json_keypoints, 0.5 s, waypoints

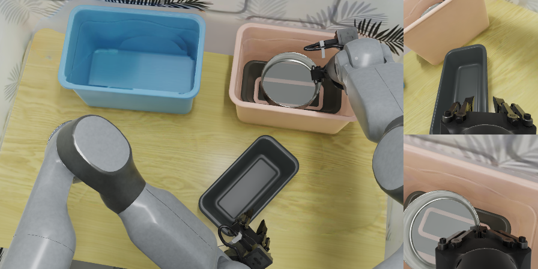R 708 -226 102, 33 12 -94, 36 -93 0, 3. L 336 -122 94, 62 -17 -76, -55 -79 -27, 37. Camera 164 -23 1226, 29 5 -96, 16 -99 0
{"right": {"points": [668.1, -240.0, 214.3, 703.5, -214.9, 101.8, 711.6, -236.3, 101.9]}, "left": {"points": [261.7, -101.7, 185.4, 320.5, -144.7, 85.9, 352.1, -99.8, 101.6]}}

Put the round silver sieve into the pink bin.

{"right": {"points": [667.4, -240.4, 197.6, 703.0, -216.6, 85.1, 710.1, -235.2, 85.2]}, "left": {"points": [268.3, -108.4, 173.8, 326.5, -152.2, 74.0, 358.7, -106.5, 89.7]}}
